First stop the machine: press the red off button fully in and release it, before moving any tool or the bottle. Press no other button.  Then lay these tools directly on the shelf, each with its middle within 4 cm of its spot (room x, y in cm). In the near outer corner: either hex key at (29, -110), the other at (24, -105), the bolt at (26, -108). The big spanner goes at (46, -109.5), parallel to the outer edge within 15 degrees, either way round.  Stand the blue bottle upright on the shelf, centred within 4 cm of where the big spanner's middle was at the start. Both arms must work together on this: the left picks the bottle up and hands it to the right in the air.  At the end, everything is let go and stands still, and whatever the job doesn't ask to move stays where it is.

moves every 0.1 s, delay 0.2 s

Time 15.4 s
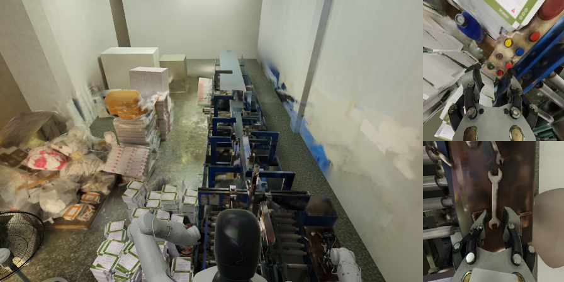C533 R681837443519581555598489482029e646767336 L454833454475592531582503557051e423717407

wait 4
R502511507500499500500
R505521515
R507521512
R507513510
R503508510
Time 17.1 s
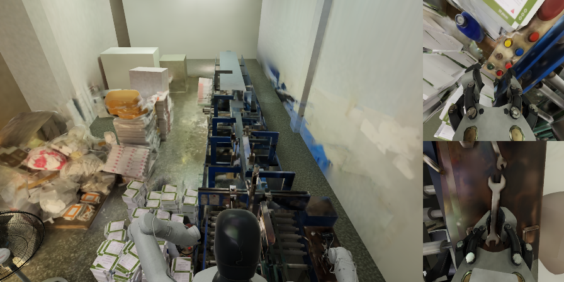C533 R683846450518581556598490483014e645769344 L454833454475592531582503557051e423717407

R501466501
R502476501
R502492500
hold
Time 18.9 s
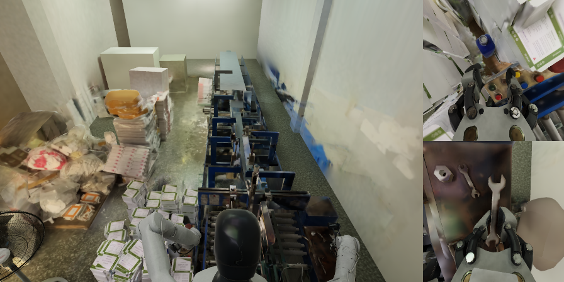C533 R700840462522581554598483486014e639775365 L437837459448578535552497585051e430723413

R503505504 L490505501503496502500
R502506502 L491505500502496503500
R500506502 L491505500502496503500
R500504502 L493504501502497502500
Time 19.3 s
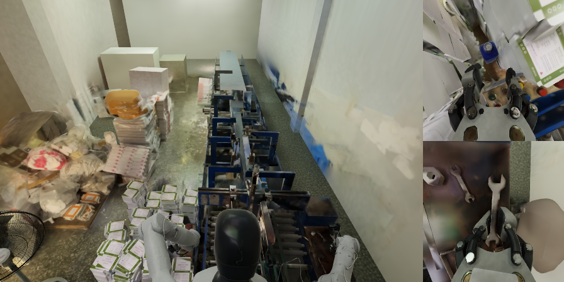C533 R702843464522580555597483486014e637776371 L433839460442574534546495589051e432727414

R500503502 L494503500501497501500
R500504501 L495503500501497501500e507501503
R500504501 L495503501501497502500e509501503
R500503501 L495502501501498502500
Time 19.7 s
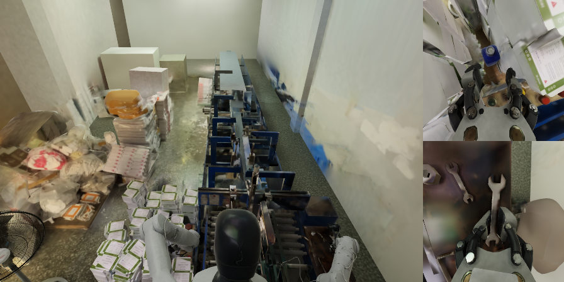C533 R702844464522580555597483486014e636776372 L431841460439573533541494591051e433728415

R500502501 L495502501
L497502499
hold
hold
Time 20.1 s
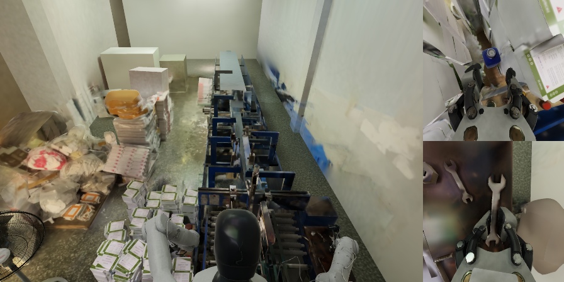C533 R702846464522580555597483486014e636776373 L429841461438571532540494591051e436728416

hold
Le513494502
Le527488504
L500497502e535485504
L499498502e537486503
L499498501e541487502
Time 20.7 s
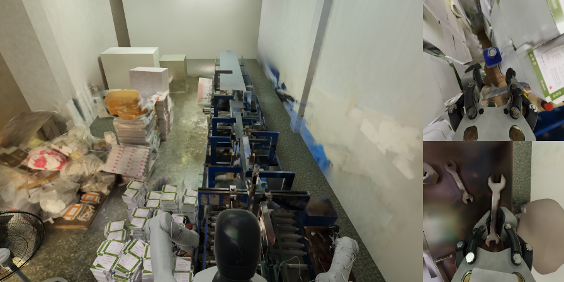C533 R702846464522580555597483486014e636776373 L429842460438572532540494592051e442726417

L498497502e545488500
L498497503e548489498
L498497503
L498496504
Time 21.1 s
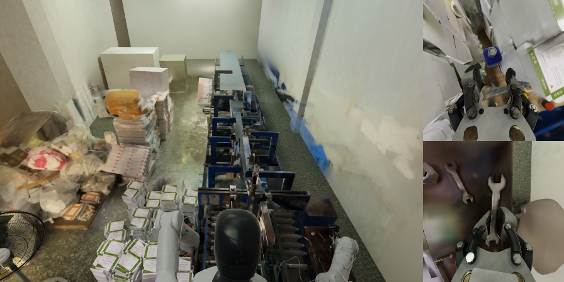C533 R702846464522580555597483486014e636776373 L429842460438572531540495592051e452722417

L499498502
hold
hold
hold
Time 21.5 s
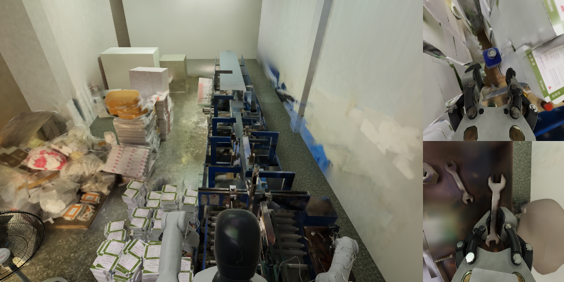C533 R702846464522580555597483486014e636776373 L429841460437571532540494591051e457721417

hold
hold
hold
hold
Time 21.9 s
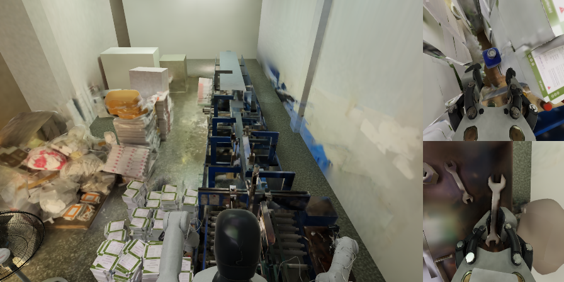C533 R702846464522580555597483486014e636776373 L429841461437571532540494591051e459721417

hold
R500500500500500500516 L497503501
R500499500500500500516 L493507502501499501500
R498488497500500500514 L490509502
R497478493 L490510501e485511504
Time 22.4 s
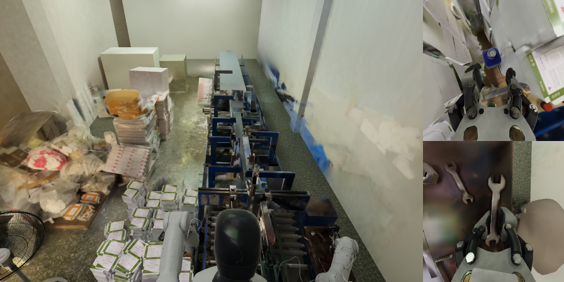C533 R702845464522580556597483486026e637776371 L428842461437571532540493591051e458722417

R491477485497499500495 L489510502e483511503
R484483480495498501495 L491511501
R477492477493496502500 L492511501
R475499474492495502500 L490510502500499501500
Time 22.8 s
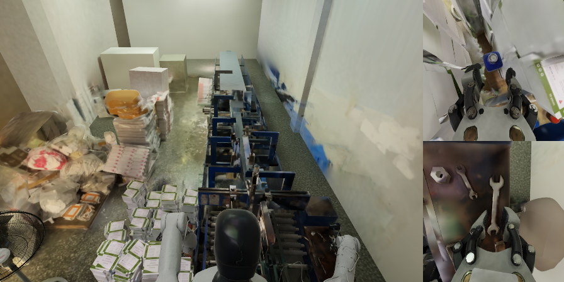C533 R698836460521582554598484487025e640774363 L424846462437570532540493592051e455726418

R474503474492495502500 L489510502
R475503473492496502500 L489510502
R474502473491496503500 L489509501
R474502473491495502500 L490509501500499500500
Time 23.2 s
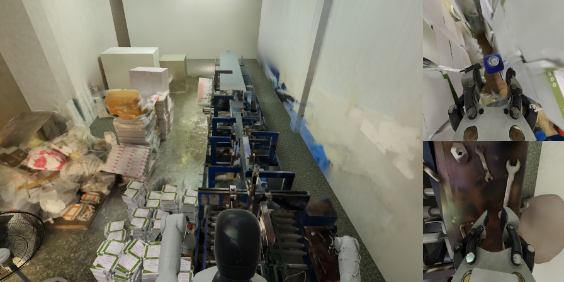C533 R688836451515587547599487494025e645769352 L421850463436570532539494592051e454730419

R475502474492495502500 L494505501
R475503474492495502500 L497502500
R485503482494497501500
R487503483494497500500
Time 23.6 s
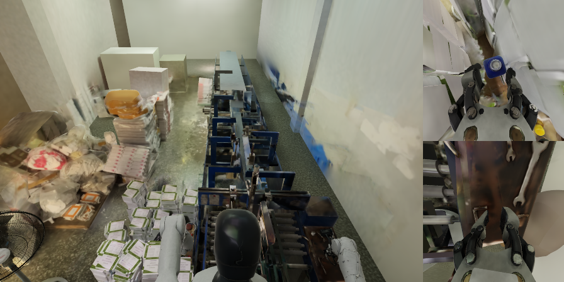C533 R678835442508592539600491501025e648758346 L419852463436570532538494592051e453732419

R485502484494498502500
R487503481493497500500e500465506
R491504487496498500500 Le494502500
R493501490497499500500 Le495502500
